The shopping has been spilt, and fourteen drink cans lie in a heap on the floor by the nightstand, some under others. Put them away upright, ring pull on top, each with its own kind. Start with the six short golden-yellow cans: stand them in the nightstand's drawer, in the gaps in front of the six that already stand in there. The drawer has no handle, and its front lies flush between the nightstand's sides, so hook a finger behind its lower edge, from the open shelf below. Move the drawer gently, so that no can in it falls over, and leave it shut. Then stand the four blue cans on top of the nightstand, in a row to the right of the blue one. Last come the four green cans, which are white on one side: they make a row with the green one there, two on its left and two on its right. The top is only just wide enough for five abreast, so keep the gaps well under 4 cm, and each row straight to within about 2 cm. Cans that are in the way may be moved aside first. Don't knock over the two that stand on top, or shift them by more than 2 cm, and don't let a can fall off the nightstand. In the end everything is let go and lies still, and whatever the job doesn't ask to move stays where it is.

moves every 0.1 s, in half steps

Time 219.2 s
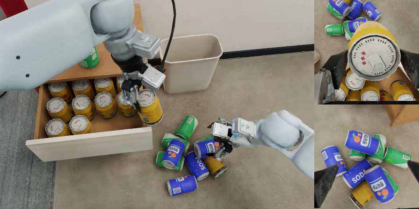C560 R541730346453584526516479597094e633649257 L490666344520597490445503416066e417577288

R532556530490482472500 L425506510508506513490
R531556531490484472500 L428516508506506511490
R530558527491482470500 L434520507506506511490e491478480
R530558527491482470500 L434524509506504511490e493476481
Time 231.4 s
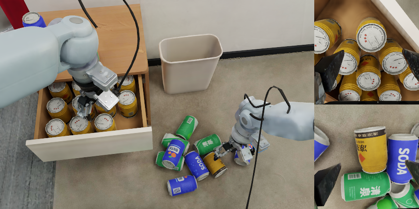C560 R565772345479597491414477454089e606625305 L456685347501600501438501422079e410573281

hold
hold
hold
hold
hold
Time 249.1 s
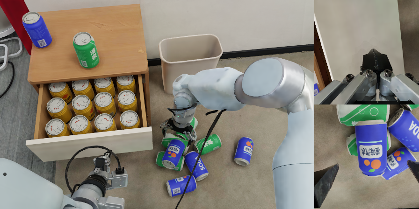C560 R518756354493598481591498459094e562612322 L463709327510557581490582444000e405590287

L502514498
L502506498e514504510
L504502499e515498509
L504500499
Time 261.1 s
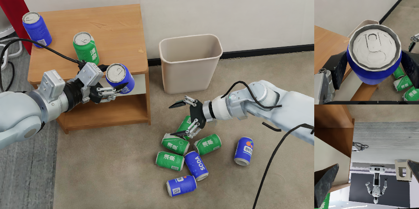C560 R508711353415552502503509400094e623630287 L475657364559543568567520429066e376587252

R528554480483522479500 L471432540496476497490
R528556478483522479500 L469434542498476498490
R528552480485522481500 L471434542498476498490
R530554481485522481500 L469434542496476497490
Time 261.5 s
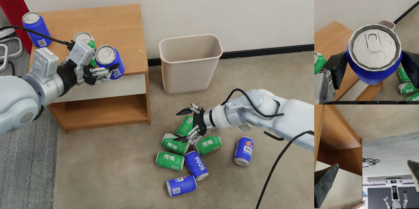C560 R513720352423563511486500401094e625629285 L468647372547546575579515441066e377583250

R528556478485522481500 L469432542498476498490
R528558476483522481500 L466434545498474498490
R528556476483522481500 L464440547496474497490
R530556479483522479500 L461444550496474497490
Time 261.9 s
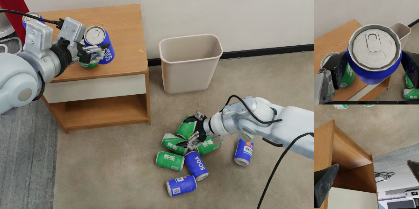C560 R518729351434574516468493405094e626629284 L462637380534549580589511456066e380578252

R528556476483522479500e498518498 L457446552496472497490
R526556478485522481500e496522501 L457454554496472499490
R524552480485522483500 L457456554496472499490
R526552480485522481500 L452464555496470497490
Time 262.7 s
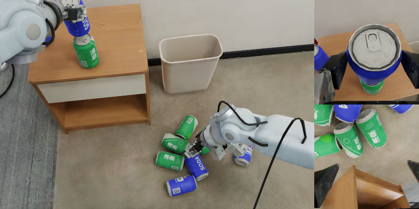C560 R527748346461591517436486424094e621636289 L444629401503557582600505494066e391572263

R531554485485524481500e474498532 L448494556494474499490
R534554487487522480500 L446498556496474499490
R534552487485522479500 L444500556496474497490
R533554483483522479500 L446502556494474497490
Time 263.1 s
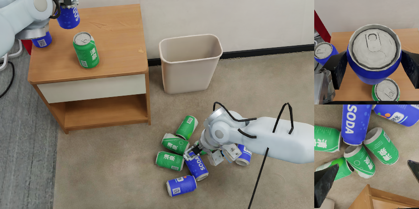C560 R533757344476596513422489438094e616637294 L434631412489562578599503511066e399572272

R531552487485522479500e461500538 L444500556494474497490
R520534491492512489500e470482534 L466494537498484500490
R525528496494508489500 L467494531500486500490
R528532492492514487500 L468498533498484498490
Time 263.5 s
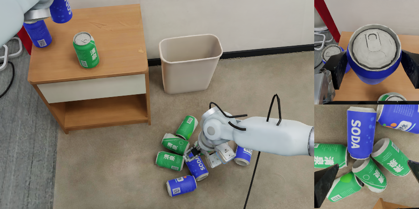C560 R536763343486599509415492448094e610636300 L427633419481564574597503523066e405574279

R524534490490514486500e467494529 L466500535498484500490
R516524490493506493500e473482526 L476494522500490500490
R520516501497504491500 L479494517500490500490e505522517
R519518497495506493500 L481496517498490500490e505526519
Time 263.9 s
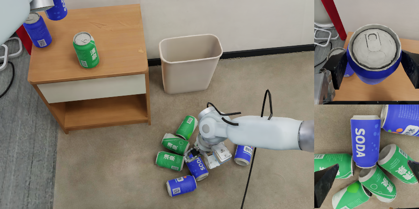C560 R538767342491599505411495454094e605635304 L423634423475566571595503531066e408577283

R513520492495506493500 L485498518498492498490
R516520490495506493500e474486520 L487494516500494498490
R512518490495504495500e472480524 L484494514500494500490
R516514499497502493500 L486494514500494500490
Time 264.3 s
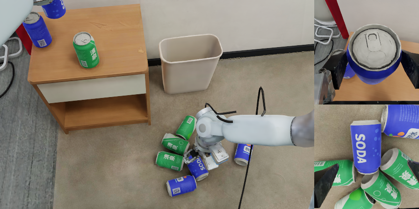C560 R539770341494600503409496459094e601633308 L420634426473567569594503534066e410580286

R516514499497504493500 L486494512500494500490e506520513
R511514496497504495500 L486494512500494500490e504522513
R509512493e484490512 L492496509
R509510493e488490510 L493494505
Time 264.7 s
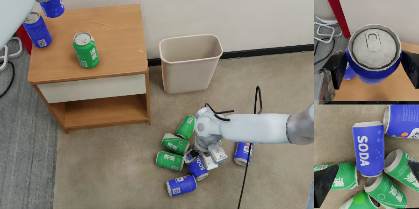C560 R540771341496600502408497461094e598633309 L419635428471568568593502537066e412583288

R509504497 L496492501
R507504497 L498492502
R507504497 L498494500
R507504497 L498494500
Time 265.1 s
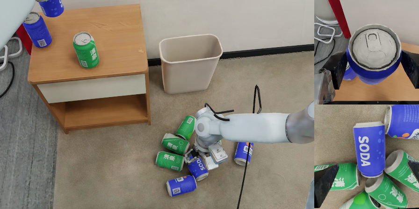C560 R541771341497600502408498461094e598632310 L419634428471567568593503537066e412583288

R505504497 L500494500
R503502496 L500496500
R503502496 L500500500
R502502498 L500500500
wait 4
R500520500500498500493 L498528502
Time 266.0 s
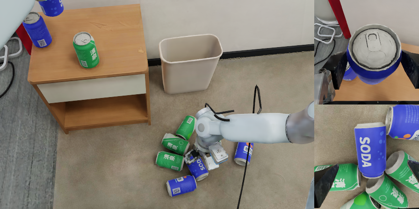C560 R541772341497600501408498460094e597632310 L419634428471567569593502537066e411584288

R498538500500498500493 L496556501
R498550498498498500495 L496582497
R498550500e465518515 L497584495
R502550502e463516514 L500580498
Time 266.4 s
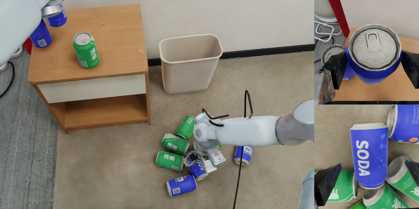C560 R540781341496600500409497459088e593637311 L418647428471566569593502537066e409588289

R504548503 L500578498
R504530503 L500552498e491530507
R502526500 L498544498e491528505
R498526502 L500542498
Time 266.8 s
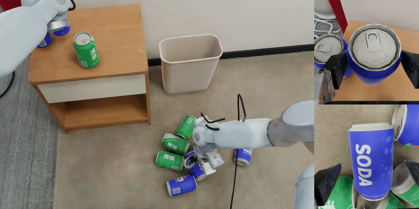C560 R541788341497600500409497459088e589640312 L418656428471566569593503537066e408593290

R498528500e474510508 L500548498
R500520500e476502510 L500536498
R501516504 L498528500
R501514508 L500524500
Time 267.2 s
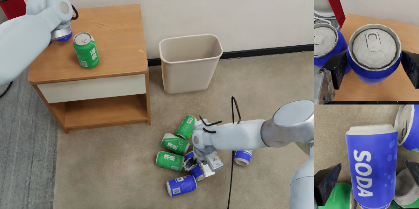C560 R541792341497600500409497459088e585642313 L418662428471567568593503537066e408596291

R497516504 L500526498
R498516500 L500522498
R498514502 L500522500
R498514502e483502505 L498520500
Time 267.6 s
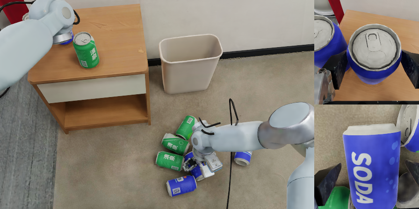C560 R541795340497600500409497459088e584644313 L418666428471567568593503537066e408597291

R500510502e483498507 L498516500
R499506504502498498460 L500508500500498498517
R498502510502500498460 L500504500500498498517
R497500506502500500460 L500504500500500500515
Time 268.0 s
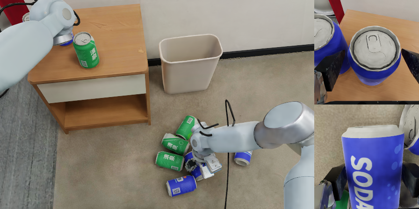C560 R541796340498600501409498459065e581644314 L418666428471566569593502538079e408598292

R497500504500500500460 L500508498
R498500502500500500460 L501510496
R498500502500500500460 L503510496
L502508498
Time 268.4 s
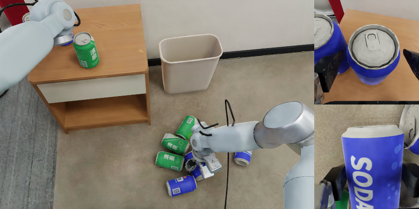C560 R541796341498600501409498459065e581644314 L418667428471566569593502537081e408598292

L500506498
L498502500
hold
R498476502 L504484488
R498450502 L508468477
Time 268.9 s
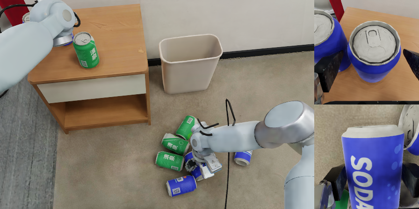C560 R541794340498600500409498459065e582642314 L418666427471567568593502538081e407597291

R497430506 L513450472
R495424505 L517444470
R491422503502500502490 L519446469
R487422504503498505490 L520448467500502498500
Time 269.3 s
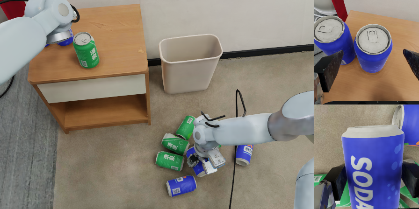C560 R542781340498600501409498459065e589632314 L421657420471567568593502538081e403591286

R481422507505496507490 L525460459500510498500
R478422511507496509490 L528468454501516496500
R471426514510494512490e528444492 L533488449501524494500
R467428517514492512490e528448488 L539500450501528494500e445504452
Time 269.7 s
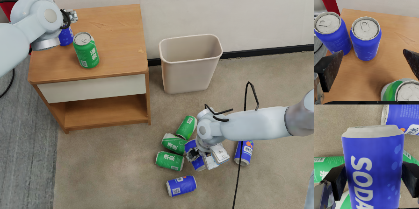C560 R538767343491599507410495457065e595623312 L426652411482568571597499526081e394588278

R461432516516490515490 L539512448499528494500
R459434516517490517490 L543514448499530494500
R450436518519490521490 L539512448499530494500
R448436518519488521490 L535512449499528494500
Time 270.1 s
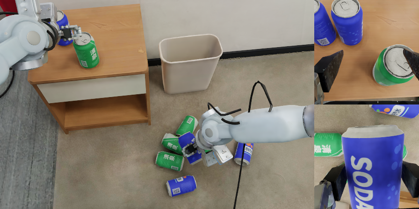C560 R530756346479596518414491450065e602617309 L434655401500568573600494506081e385590269

R450436518519488519490 L535512449499528494500
R450436520521490520490 L535514449499530494500
R448436520521490522490 L533512449499530494500e475496457
R450436518519488521490 L533514449499528494500e478492460
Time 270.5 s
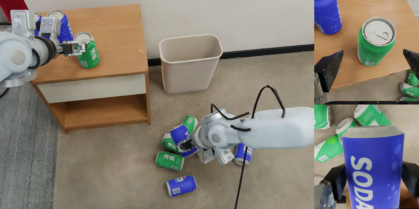C560 R521745350465589529420487442065e608614304 L441658390519568570598489485081e379591261

R450434520519488521490 L531512448501528494500
R452434522521490520490e531502475 L531514448501528494500
R452436520521490520490e528506476 L531516448499528494500
R449438516519490521490 L535516449499528494500e492494476
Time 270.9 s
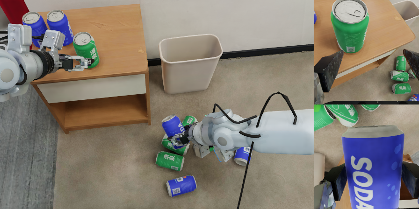C560 R513733354451579538426485434065e613614300 L448660380536567565592484465081e375593254

R451438516519490521490 L536520453499528494500e497488483
R452436519519490521490 L535518457499528494500
R452436519519488519490 L536520463499528494514
R452436520521488520490 L540522468499530492514
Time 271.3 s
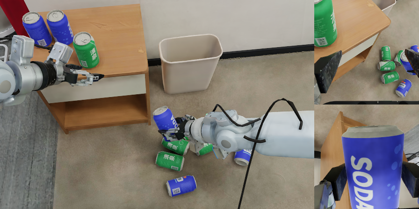C560 R503722358438566543434485427065e615614298 L456664370553565555582480446089e374592253

R452434520521490522490 L543526473499530492510
R454436519521490522490 L544528477499528494500e516494527
R456438519519490519490e507516493 L548530481501528494500e520492536
R456438521519490519490e505518495 L545532485501528496500
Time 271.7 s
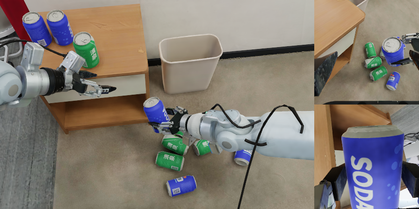C560 R494710361426550545442487420065e616616297 L466669365567562542567476430095e377592258

R473458516512494512490 L523522494498516498500
R477464515513496510490 L523518496500514498500
R473460514514494512490 L527516496501516496500
R469456513514492514490 L532520493499516496500
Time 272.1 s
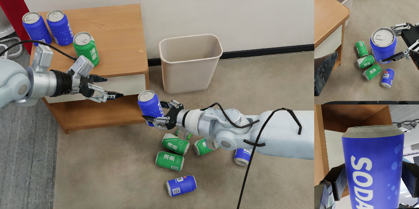C560 R490703363421540546446489417065e616618297 L471673363573560533557473423095e380594264

R482472509507496507490 L516510501500508498500
R486478510507498505490 L514508500502508498500
R482474509507496507490 L517506497502510498500
R482472509507496507490 L517508497500510500500
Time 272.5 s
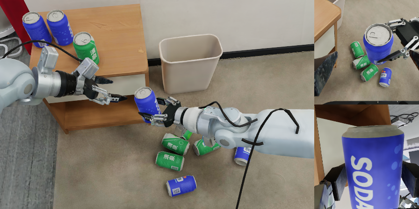C560 R487700364418535546448490415065e615618298 L474675362576559529552472419095e381595267

R486476510507498505490 L514506500500508500500
R487478508507498505490 L512504500500506498500
R487478506505498505490 L510506500500506498500
R489478506505498505490 L512506500502506498500
